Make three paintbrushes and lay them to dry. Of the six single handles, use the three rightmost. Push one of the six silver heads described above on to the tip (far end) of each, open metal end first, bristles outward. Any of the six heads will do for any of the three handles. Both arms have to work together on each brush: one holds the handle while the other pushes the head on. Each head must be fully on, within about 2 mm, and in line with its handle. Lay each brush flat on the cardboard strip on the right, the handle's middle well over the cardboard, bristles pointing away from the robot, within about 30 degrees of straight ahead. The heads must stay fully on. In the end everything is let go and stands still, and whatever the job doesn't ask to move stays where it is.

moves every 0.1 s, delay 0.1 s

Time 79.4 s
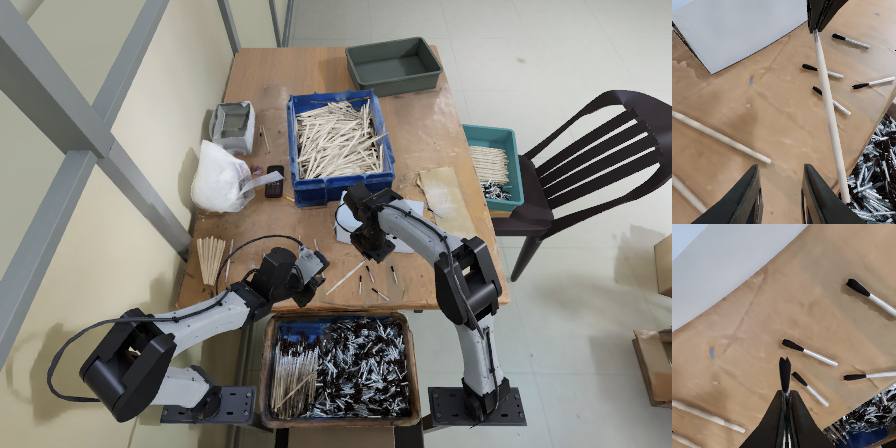C558 R521719360496600503570505429004 L487713345558565549564501423025

R541490493504489498500 L498474512503493497500
R540491492504488498500 L500483511501491498500
R542494489504487498500 L501491509499489499500
R549496485503486497500 L502495508498487500500
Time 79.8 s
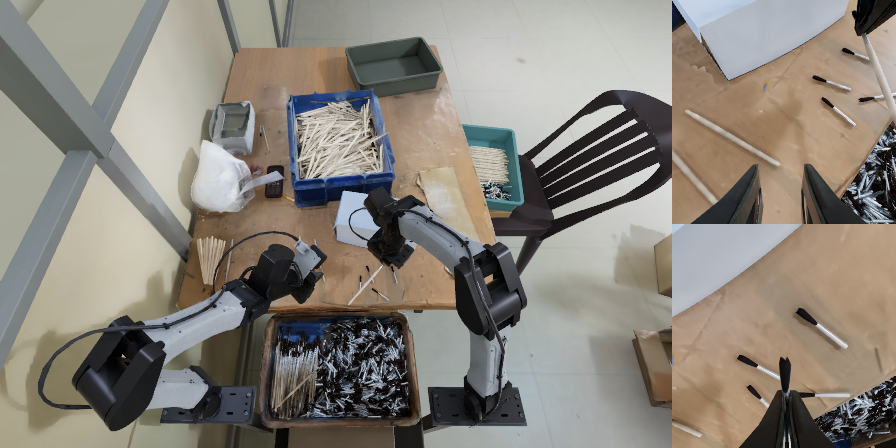C558 R532719356496600504577506437004 L486709347555564553570501428025

R540494490503489497500 L504495506498490500500
R540494495503487497500 L503500509498488501500
R543496498503485497500 L501504512497486501500
R552497498502483497500 L500508513497484502500
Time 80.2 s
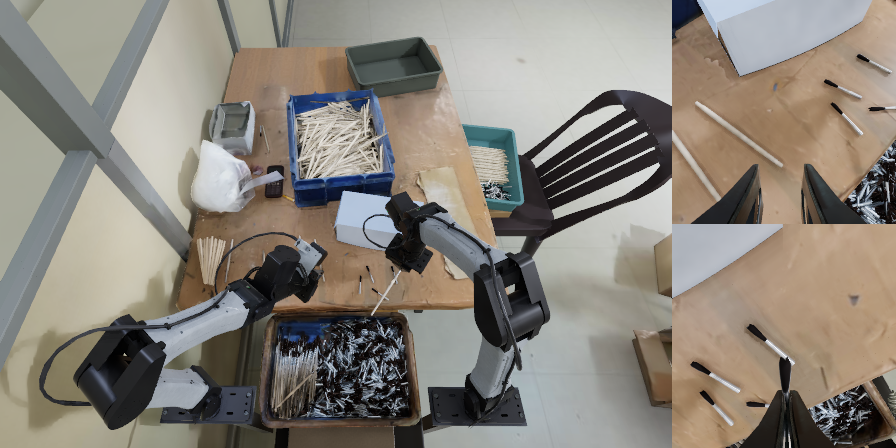C558 R543719353496600504584505445004 L486709348549566558577499436025

R541496499502486497500 L500504511498487501500
R532498507501486497500 L501501514499484501500
R529501514498487497500 L501499517499479500500
R535501522498486497500 L501499519500478499500
